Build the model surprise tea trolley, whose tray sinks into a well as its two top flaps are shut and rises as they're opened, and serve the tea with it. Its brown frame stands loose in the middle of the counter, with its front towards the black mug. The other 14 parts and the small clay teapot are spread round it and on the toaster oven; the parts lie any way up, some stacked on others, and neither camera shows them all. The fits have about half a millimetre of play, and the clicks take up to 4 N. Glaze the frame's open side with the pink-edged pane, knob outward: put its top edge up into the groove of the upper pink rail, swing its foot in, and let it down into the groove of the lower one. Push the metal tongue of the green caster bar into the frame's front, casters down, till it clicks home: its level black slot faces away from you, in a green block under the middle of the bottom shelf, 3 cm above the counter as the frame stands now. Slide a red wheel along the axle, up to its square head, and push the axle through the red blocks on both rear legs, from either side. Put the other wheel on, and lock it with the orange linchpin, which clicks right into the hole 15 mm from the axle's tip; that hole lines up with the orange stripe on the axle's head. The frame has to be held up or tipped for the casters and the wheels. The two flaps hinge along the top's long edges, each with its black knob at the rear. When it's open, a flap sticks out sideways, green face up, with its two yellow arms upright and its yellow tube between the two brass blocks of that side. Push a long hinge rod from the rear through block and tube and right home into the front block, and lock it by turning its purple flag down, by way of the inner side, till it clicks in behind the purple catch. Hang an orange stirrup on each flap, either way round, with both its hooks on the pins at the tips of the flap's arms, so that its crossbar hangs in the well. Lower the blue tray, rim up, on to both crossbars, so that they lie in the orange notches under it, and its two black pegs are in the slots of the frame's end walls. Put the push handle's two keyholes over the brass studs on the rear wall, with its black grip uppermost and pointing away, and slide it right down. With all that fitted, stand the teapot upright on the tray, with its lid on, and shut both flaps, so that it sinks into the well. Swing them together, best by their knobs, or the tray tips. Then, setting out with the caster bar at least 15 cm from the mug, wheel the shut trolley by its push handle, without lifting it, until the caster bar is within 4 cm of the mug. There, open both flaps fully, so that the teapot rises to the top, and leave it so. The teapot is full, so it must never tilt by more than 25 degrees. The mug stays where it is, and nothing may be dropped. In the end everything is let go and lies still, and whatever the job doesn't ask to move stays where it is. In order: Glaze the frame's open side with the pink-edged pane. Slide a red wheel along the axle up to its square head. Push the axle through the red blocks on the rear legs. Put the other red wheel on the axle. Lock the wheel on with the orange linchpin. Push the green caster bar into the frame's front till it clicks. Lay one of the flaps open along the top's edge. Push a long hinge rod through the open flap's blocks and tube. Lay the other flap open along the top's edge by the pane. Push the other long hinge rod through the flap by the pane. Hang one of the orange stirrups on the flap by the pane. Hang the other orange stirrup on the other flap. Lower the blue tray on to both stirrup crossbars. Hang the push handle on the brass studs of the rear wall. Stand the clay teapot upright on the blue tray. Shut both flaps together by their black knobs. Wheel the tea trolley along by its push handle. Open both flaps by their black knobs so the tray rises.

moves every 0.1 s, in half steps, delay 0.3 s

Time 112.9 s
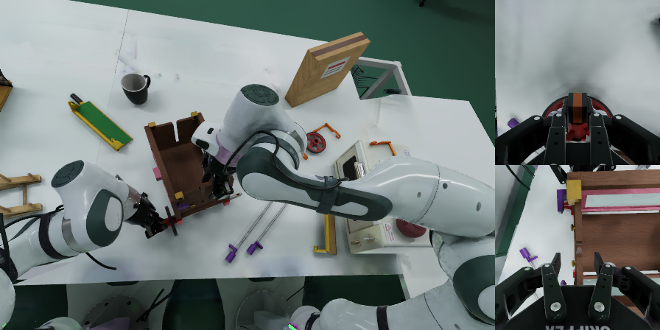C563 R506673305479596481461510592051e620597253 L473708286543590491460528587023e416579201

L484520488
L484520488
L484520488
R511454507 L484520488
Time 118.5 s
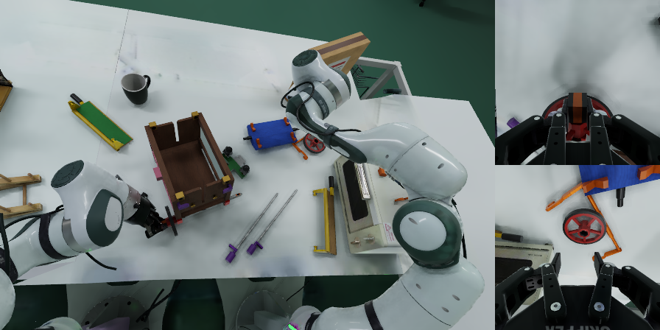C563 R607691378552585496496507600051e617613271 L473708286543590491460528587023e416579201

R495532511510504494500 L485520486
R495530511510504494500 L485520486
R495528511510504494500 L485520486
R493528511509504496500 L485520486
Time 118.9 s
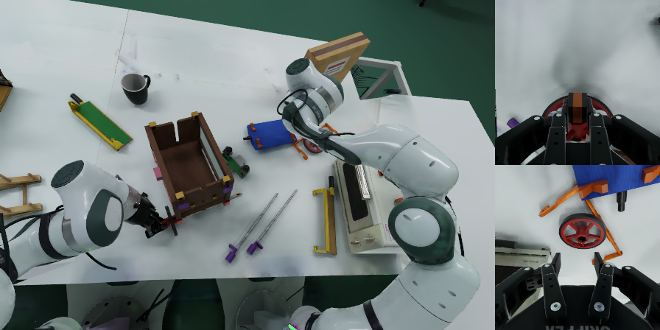C563 R608695378555584497497506600051e616614272 L473708286543590491460528587023e416579201

R493530511509504496500 L485520486
R494524509509504498500 L485520486
R492518508509504498500 L485520486
R492512508507504497500 L485520486
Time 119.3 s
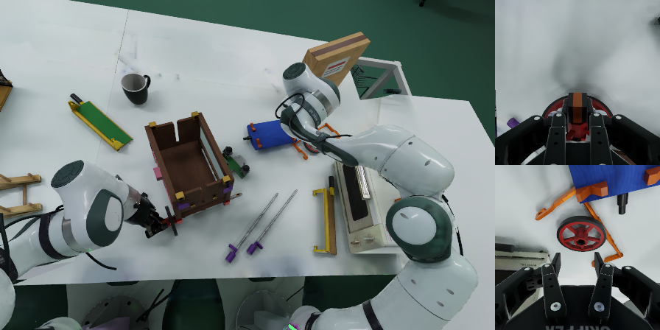C563 R608698378557582498497504600051e616615273 L473708286543590491460528587023e416579201

R492510508507502497500 L485520486
R492508508507502497500 L485520486
R492508508507502497500 L485520486
R494506507506502499500 L485520486
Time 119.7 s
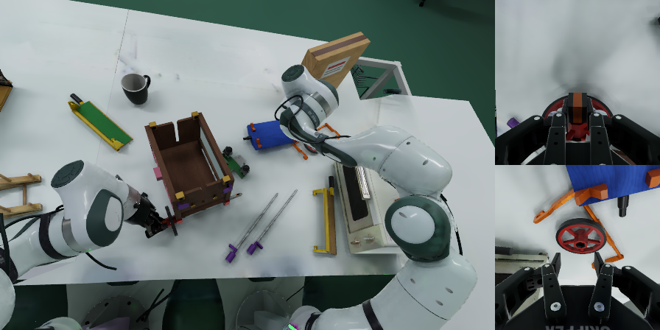C563 R608700378557582498498504600051e616616273 L473708286543590491460528587023e416579201

R497504503 L485520486
L485520486
L485520486
R502496499 L485520486
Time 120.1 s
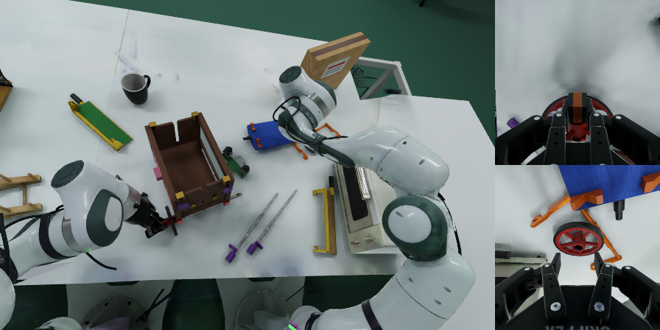C563 R607701379557582499499502600051e615616274 L473708286543590492460528587023e416579201

R501496496 L485520486
R501494496 L485520486
R501496496 L485520486
R501496496 L485520486
L485520486
L485520486
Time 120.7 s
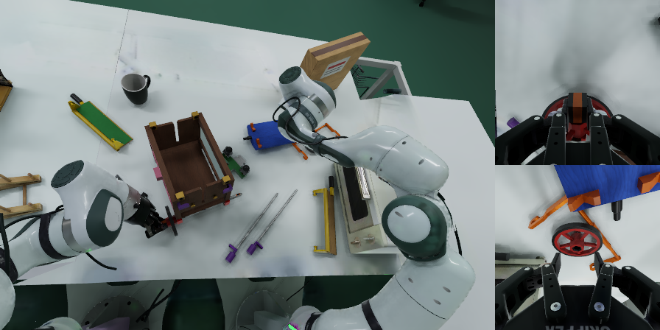C563 R607701380557582500499501600051e615616273 L473708286543590492460528587023e416579201

L485520486
L485520486
L485520486
L485520486
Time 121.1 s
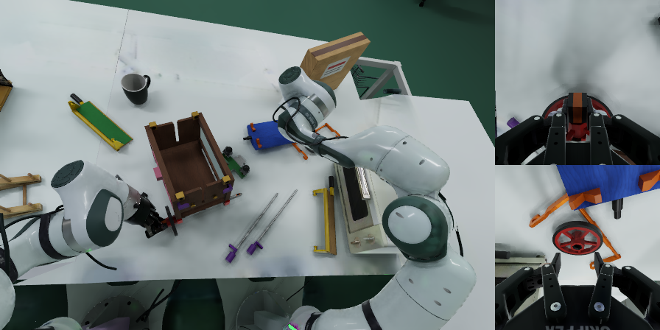C563 R607701379558582500499500600051e615615273 L473708286543590492460528587023e416579201

L485520486
L485520486
L485520486
R510520500 L485520486
R522536501 L485520486
R531548501 L485520486
R532550504 L485520486
R521538505 L485520486
R515532508 L485520486
R510528509 L485520486
R510526509 L485520486
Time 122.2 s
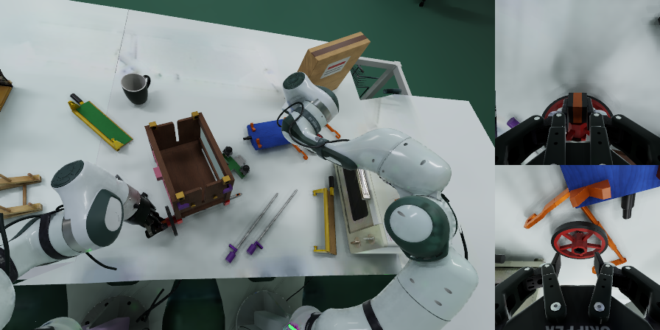C563 R612707379557582499499501600051e617616273 L473708286543590492460528587023e416579201

R510528511 L485520486
R512528511 L485520486
R512528511 L485520486
R511526513 L485520486
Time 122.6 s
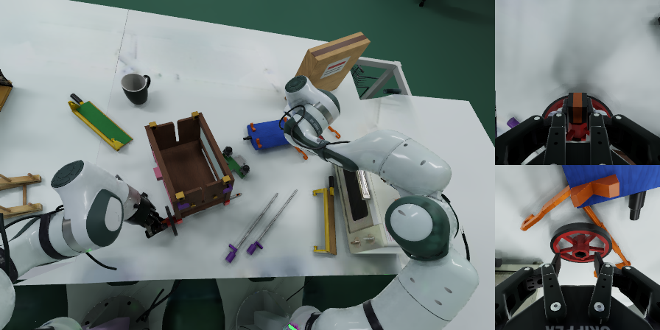C563 R614709378557582499499501600051e618616273 L473708286543590492460528587023e416579201

R509522513 L485520486
R505516514 L485520486
R503512513 L485520486
R501510515 L485520486
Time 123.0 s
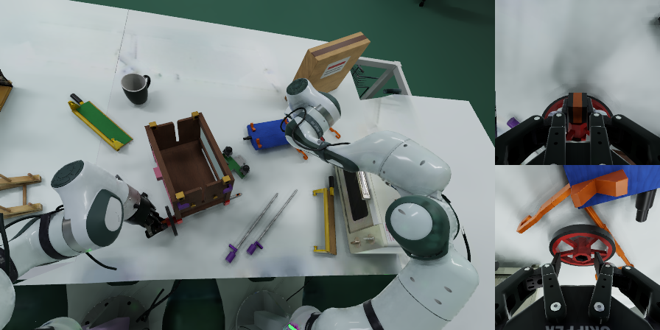C563 R615711378556583499500502600051e619617273 L473708286543590492460528587023e416579201

R501510515 L485520486
R501510515 L485520486
R499510512 L485520486
R498508510 L485520486
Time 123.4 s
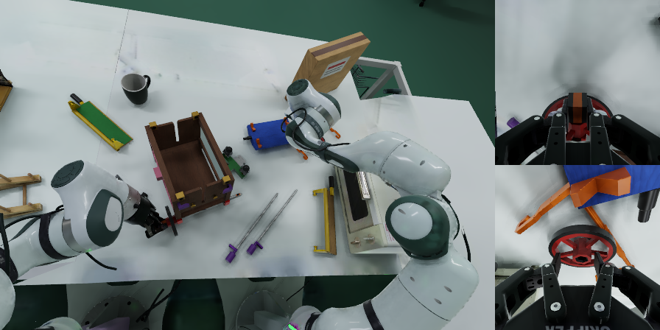C563 R616712378556583499500502600051e619617273 L473708286543590492460528587023e416579201

R496502507 L485520486
R494498507 L485520486
R495496505 L485520486
R496496501 L485520486
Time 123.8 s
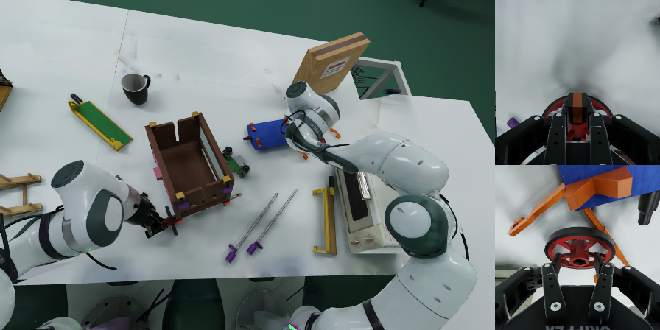C563 R617714379558582500499501600051e619618274 L473708286543590492460528587023e416579201

L485520486
L485520486
L485520486
R501500496 L485520486
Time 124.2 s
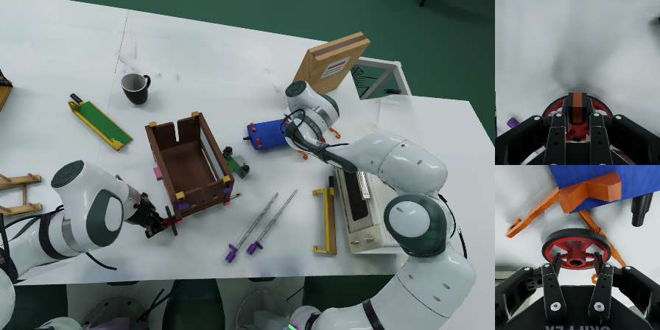C563 R616713380557582501499500600051e619618274 L473708286543590492460528587023e416579201

R503500497 L485520486
R503498497 L485520486
L485520486
L485520486
L485520486
L485520486
R500500500500500500460 L485520486
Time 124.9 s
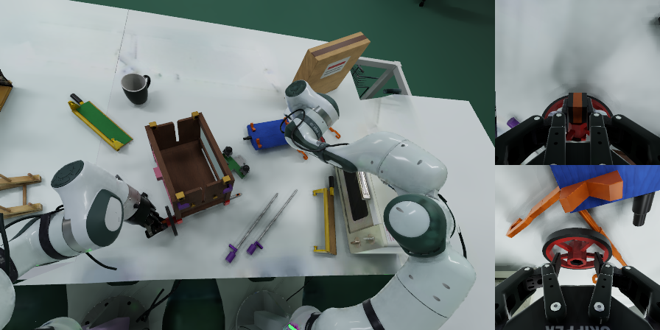C563 R616713380557582500499501600051e619619274 L473708286543590492460528587023e416579201

R500500500500500500460 L485520486
R500500500500500500460 L485520486
R500500500500500500465 L485520486
R500500500500500500472 L485520486
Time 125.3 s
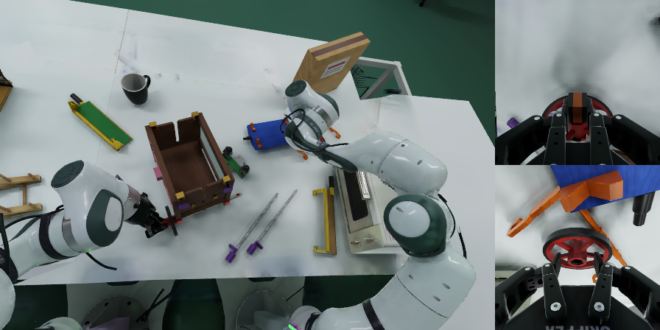C563 R616713380557582500499501600042e619619274 L473708286543590492460528587023e416579201

R500500500500500500472 L485520486
R500500500500500500472 L485520486
L485520486
L485520486
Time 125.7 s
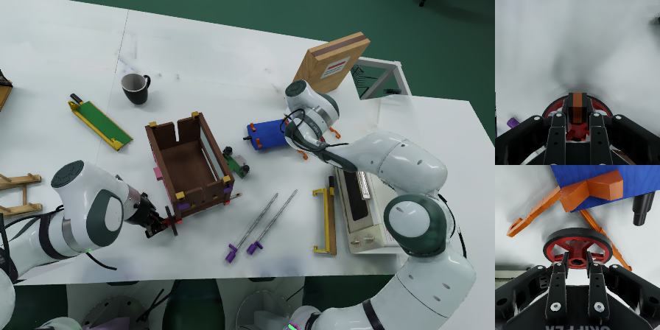C563 R616713380557582500499501600027e619618274 L473708286543590492460528587023e416579201

L485520486
L485520486
R500460500 L485520486
R500420500 L485520486
R500384498 L485520486
R499360494 L485520486
R500390490 L485520486
R503430488 L485520486
R505470487 L485520486
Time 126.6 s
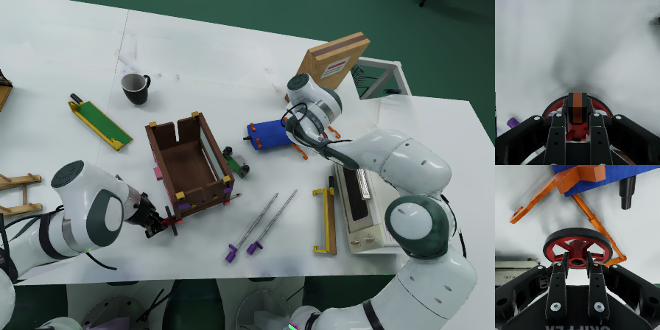C563 R616704381558582500500499600027e618617273 L473708286543590492460528587023e416579201

R505494489496496501490 L485520486
R505500489496496501490 L485520486
R505500489 L485520486
R505500489 L485520486
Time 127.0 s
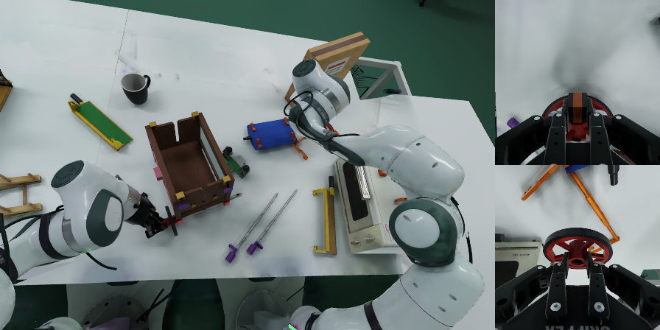C563 R615693381558581501500499600027e617612271 L473708286543590492460528587023e416579201

R504498491 L485520486
R503496495 L485520486
R501494496 L485520486
R500494500 L485520486
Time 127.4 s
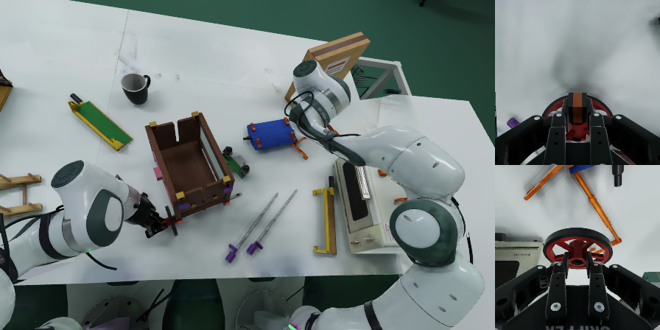C563 R616694380557582500499501600027e617612270 L473708286543590492460528587023e416579201

R500496502 L485520486
L485520486
R501502504 L485520486
R501504504 L485520486
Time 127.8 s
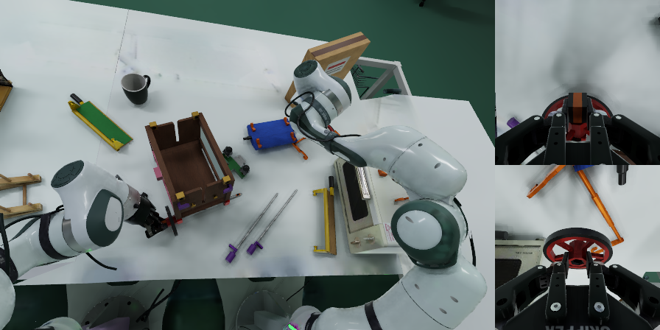C563 R616693379558582500499501600027e617611270 L473708286543590492460528587023e416579201

R501504502 L485520486
L485520486
L485520486
L485520486
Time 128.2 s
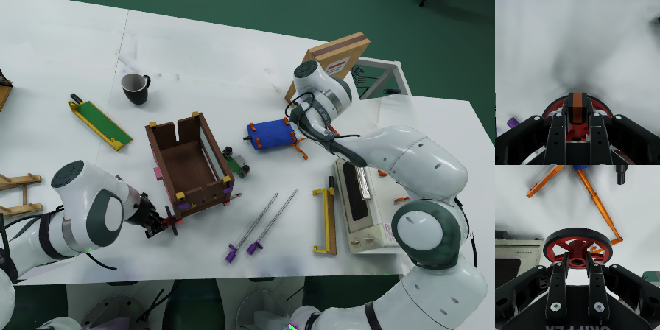C563 R616693380558582501498501600027e617611269 L473708286543590492460528587023e416579201

L485520486
R484464488490500514490 L485520486
R471430477481500526490 L485520486
R451410457475500537490 L485520486
R436402442471500543490 L485520486
R425424433473498543490 L485520486
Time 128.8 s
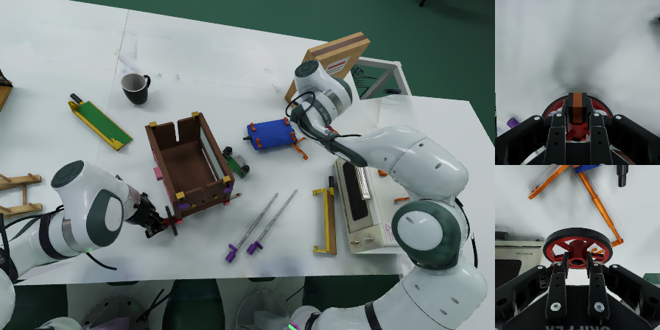C563 R615692379555584499498502600027e617610269 L473708286543590492460528587023e416579201

R425446433474498541490 L485520486
R440466442478498534490 L485520486
R442476443478498534490 L485520486
R439480438477498536490 L485520486
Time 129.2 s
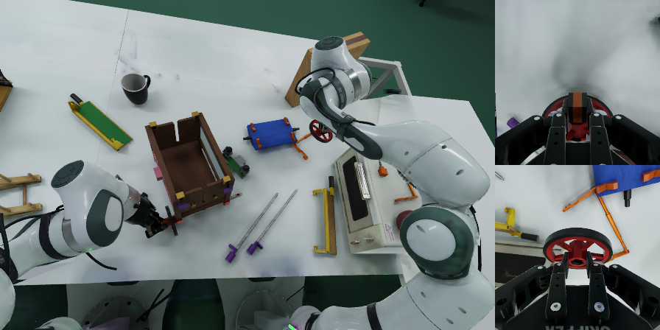C563 R604679370534593488496515599027e617607265 L473708286543590492460528587023e416579201

R445482444480498532490 L485520486
R444484440480498532490 L485520486
R442488435480498534490 L485520486
R449490439482496531490 L485520486
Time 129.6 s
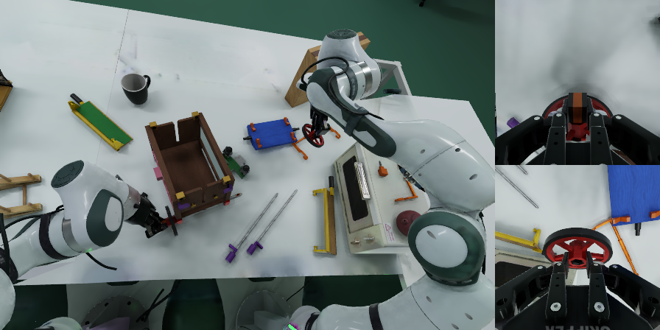C563 R594676362518596479492523597027e619605263 L473708286543590492460528587023e416579201

R447494436482496533490 L485520486
R442496433483496535490 L485520486
R448498440484496531490 L485520486
R446502442486496534490 L485520486
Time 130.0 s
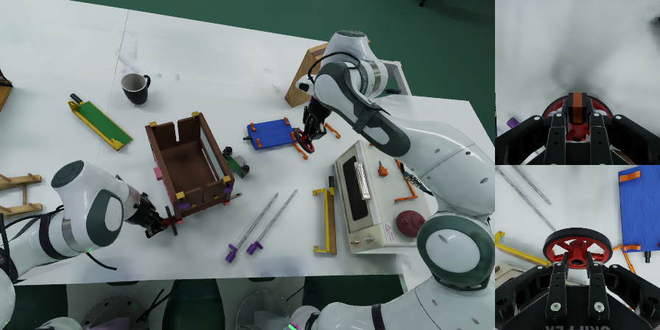C563 R584675354502596471487529595027e622604261 L473708286543590492460528587023e416579201

R440506441487498538490 L485520486
R447506448490498535490 L485520486
R445512446491498537490 L485520486
R439514444491498539490 L485520486
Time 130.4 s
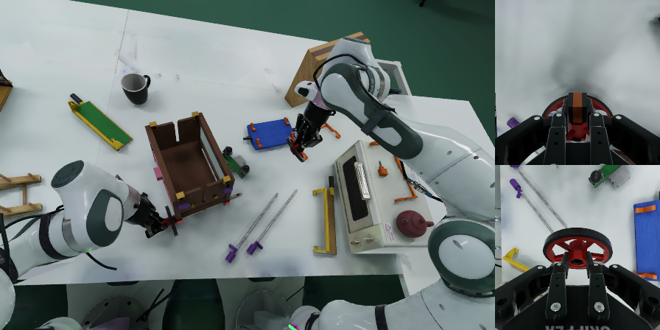C563 R575676345486592463482534592027e626603259 L473708286543590492460528587023e416579201

R442514449491496537490 L485520486
R440520449491496539490 L485520486
R436524448492496541490 L485520486
R441520453493498539490 L485520486
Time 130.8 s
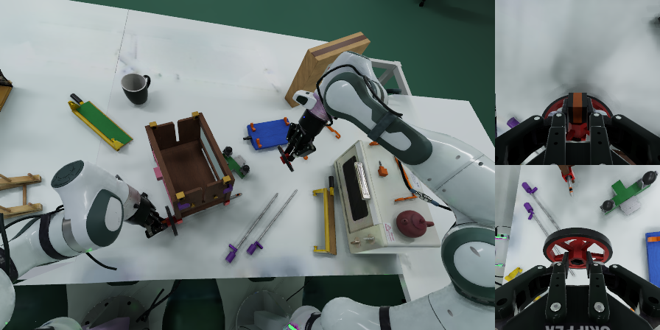C563 R567679336471586458477536590027e631603256 L473708286543590492460528587023e416579201

R443528454492498541490 L485520486
R443534456494498544490 L485520486
R448532461494498542490 L485520486
R453542466496498544490 L485520486
